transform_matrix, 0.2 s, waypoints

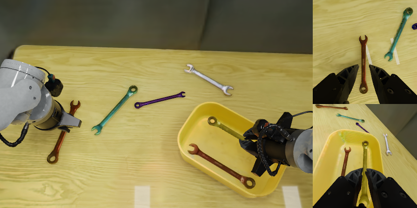R 376 -193 77, 44 41 -80, 82 -55 16, 11. L 432 255 39, 17 -6 -98, -27 -96 1, 26. Camera 105 19 805, 45 0 -89, -1 -100 0
right matrix: 0.376 0.816 0.438 0.376 0.725 -0.554 0.409 -0.193 0.577 0.164 -0.800 0.077; gripper: 0.011
left matrix: 0.947 -0.272 0.167 0.432 -0.267 -0.962 -0.056 0.255 0.176 0.008 -0.984 0.039; gripper: 0.026

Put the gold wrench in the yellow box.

right matrix: 0.384 0.818 0.428 0.376 0.726 -0.554 0.408 -0.194 0.571 0.154 -0.806 0.038; gripper: 0.000
left matrix: 0.948 -0.273 0.164 0.431 -0.268 -0.962 -0.053 0.255 0.172 0.007 -0.985 0.022; gripper: 0.027
